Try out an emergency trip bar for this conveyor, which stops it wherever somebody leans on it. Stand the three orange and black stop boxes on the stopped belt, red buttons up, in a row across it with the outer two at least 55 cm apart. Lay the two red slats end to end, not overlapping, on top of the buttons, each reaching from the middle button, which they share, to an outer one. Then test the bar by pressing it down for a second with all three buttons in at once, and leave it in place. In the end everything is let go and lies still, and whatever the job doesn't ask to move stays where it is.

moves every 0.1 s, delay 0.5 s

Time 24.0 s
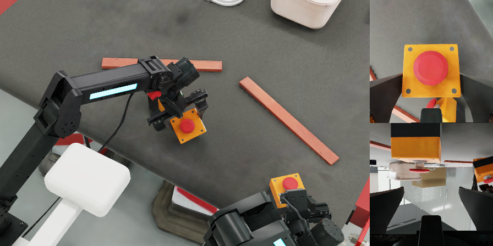C554 R567810422492529595400502491083 L506821482530595505411530465077

L496507487478490498490
L496507486478490498490
L497508487479491498490
L497509487480492498490
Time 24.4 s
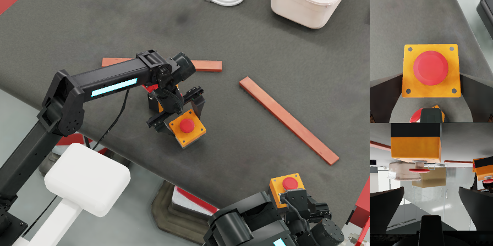C554 R567810422492529595400502491083 L505822479534593488418523447077

L497511488484495499490
L497510489488497499490
L497509490491498500490
L498509491493499500490
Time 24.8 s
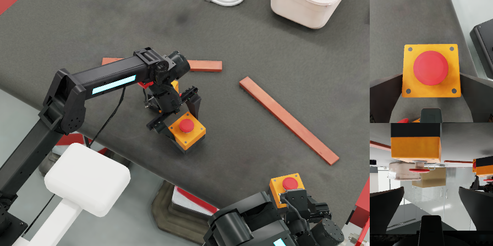C554 R567810422492529595400502491083 L504824477540588474427513433077

L498509492494500500490
L497510492494500500490
L497510491494500501490
L497508492494500501514
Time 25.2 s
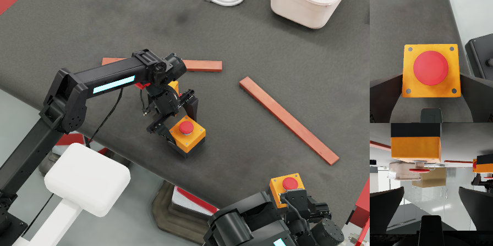C554 R567810422492529595400502491083 L504827476543584467431507428077

L497505492494501501507
L497503492494501500506
L495504493495500501500
L494505493495500502500
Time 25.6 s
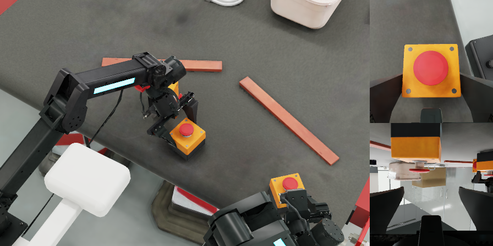C554 R567810422492529595400502491083 L504830476543584467432507427077

L494505493496500502500
L496504494497501502500
L497503496
L498501497
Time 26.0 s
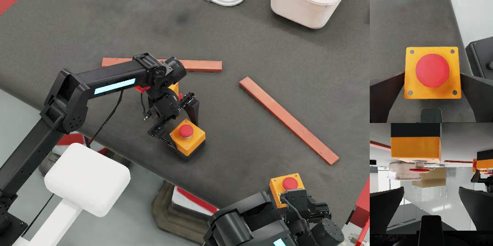C554 R567810422492529595400502491083 L505830476545583466432507427083

L499501498
hold
hold
hold
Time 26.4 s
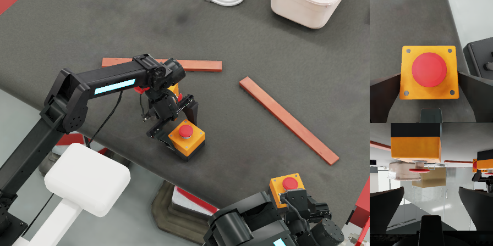C554 R567810422492529595400502491083 L504830474543583464432504427083

hold
hold
L499492501
L498484501
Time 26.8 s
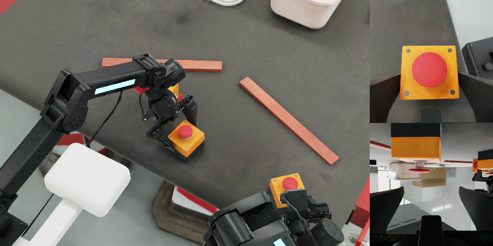C554 R567810422492529595400502491083 L504831474543583463431503427083

L496475502
L495467503
L494467510503496500500
L493472515506493502500
L489480526508490504500
L487484534510489505500
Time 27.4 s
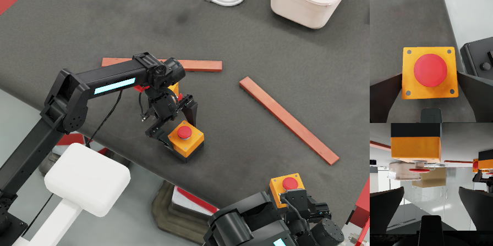C554 R567810422492529595400502491083 L503827474542583462431502428083

L487487534509489505500
L484489535509489505500
L483490535509489504500
L485493530508491504500
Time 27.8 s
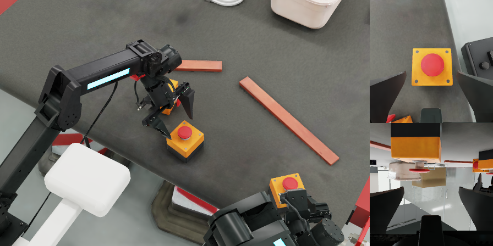C554 R567810422492529595400502491083 L501817478542585469435505424083

L486492530508491504500
L486492530508491504500
L484496528507491504500
L484497525506491504500
